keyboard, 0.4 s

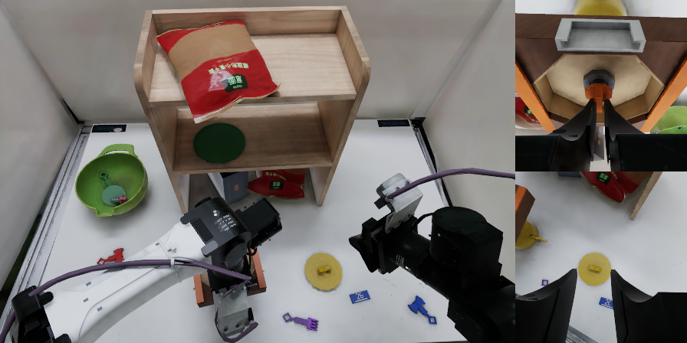R 201 549 237, -46 51 73, 85 0 53, 35. L -53 659 222, 0 100 1, -96 0 -27, 8. Camera 831, 1 83 56, 100 -2 0

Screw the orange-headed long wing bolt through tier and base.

L> d2 w1 z47
